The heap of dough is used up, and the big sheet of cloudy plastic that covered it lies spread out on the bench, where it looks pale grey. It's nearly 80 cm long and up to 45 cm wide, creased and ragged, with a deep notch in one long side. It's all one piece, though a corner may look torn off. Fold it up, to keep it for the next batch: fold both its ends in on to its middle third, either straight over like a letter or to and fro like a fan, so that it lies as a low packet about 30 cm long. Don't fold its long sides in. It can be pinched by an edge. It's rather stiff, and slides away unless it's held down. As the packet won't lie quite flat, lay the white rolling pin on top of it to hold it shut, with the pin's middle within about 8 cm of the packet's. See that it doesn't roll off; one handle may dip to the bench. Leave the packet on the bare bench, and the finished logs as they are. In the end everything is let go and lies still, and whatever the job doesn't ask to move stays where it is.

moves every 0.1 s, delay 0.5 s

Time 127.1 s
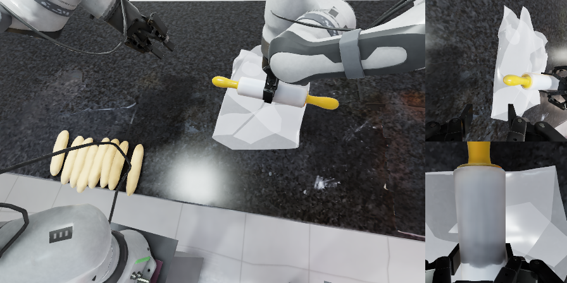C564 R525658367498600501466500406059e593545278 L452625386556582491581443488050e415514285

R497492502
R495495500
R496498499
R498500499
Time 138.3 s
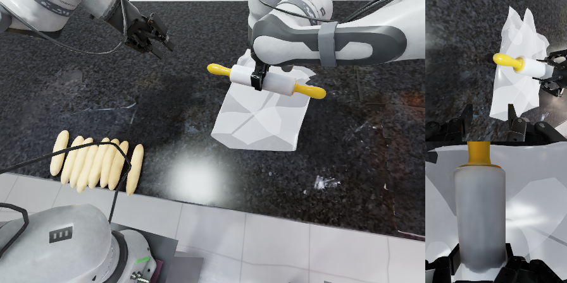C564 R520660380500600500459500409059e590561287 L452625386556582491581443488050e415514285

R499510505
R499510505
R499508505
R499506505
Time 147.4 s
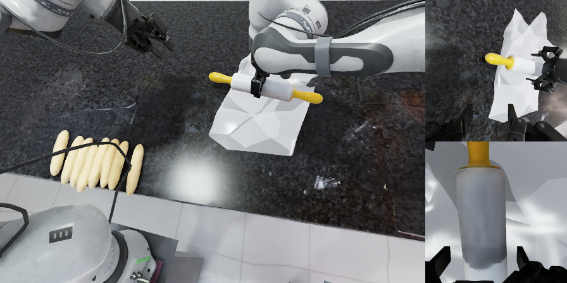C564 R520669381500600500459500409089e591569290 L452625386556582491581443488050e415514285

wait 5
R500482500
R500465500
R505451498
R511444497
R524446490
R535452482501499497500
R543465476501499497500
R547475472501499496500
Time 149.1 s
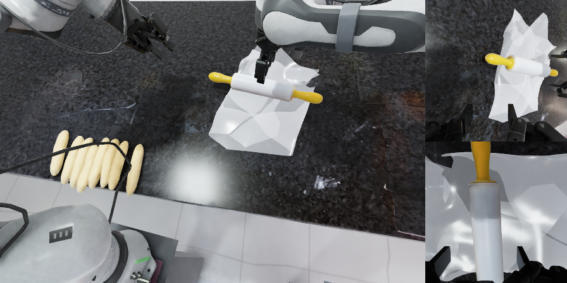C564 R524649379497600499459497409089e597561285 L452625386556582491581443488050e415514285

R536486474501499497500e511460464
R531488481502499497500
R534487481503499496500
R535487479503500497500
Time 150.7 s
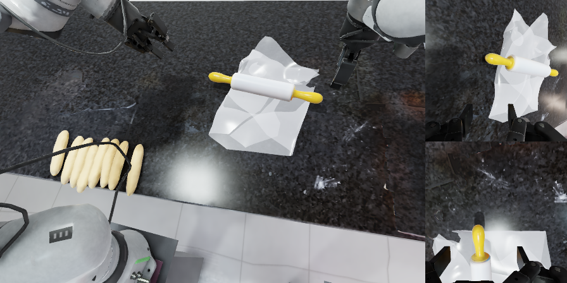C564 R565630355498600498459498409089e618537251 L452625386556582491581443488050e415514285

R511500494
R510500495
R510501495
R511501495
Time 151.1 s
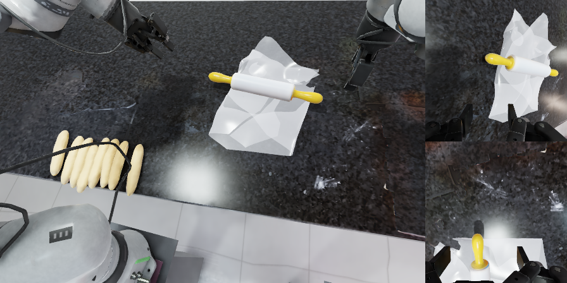C564 R571628352498600498459498409089e619534245 L452625386556582491581443488050e415514285

R509501496
R506502498
R504503499
R503503499
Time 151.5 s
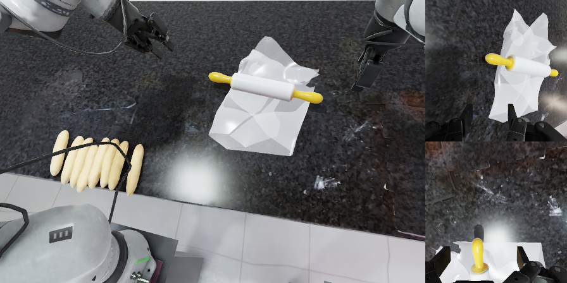C564 R574626350499600499459498409089e620533242 L452625386556582491581443488050e415514285

R503504499
R503503500
R503503500
R503503501
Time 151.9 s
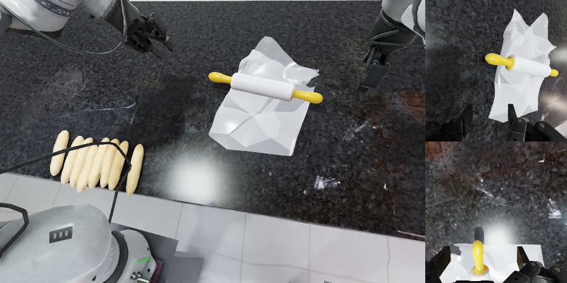C564 R575626349499600499459499409089e620533240 L452625386556582491581443488050e415514285

R502503501
R502502501
R501502501
hold
hold
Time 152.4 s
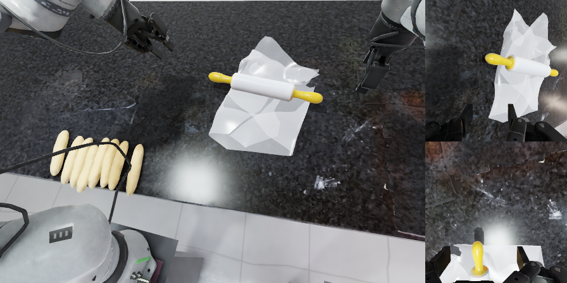C564 R575626348499600500459499409089e619532240 L452625386556582491581443488050e415514285

hold
hold
R498500501
R498500501
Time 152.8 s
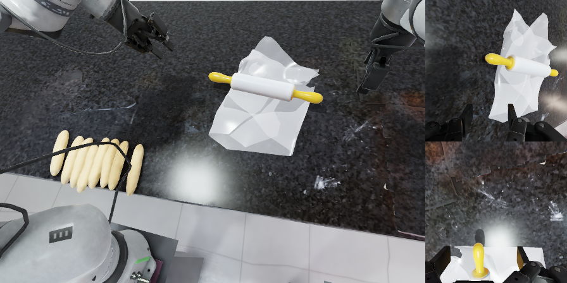C564 R576627348501600500459500409089e618531239 L452625386556582491581443488050e415514285

R498500501
R498500501
hold
hold
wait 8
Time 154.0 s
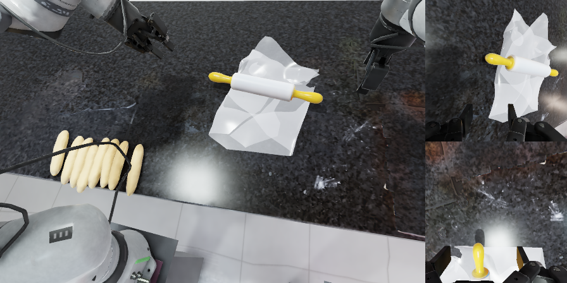C564 R576627349500600500459500409088e618531239 L452625386556582491581443488050e415514285

hold
hold
hold
hold
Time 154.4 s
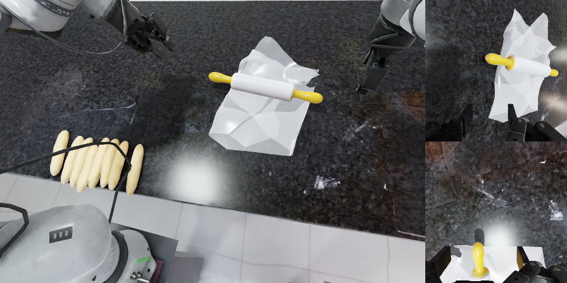C564 R576627349500600500459500409088e619531239 L452625386556582491581443488050e415514285

done
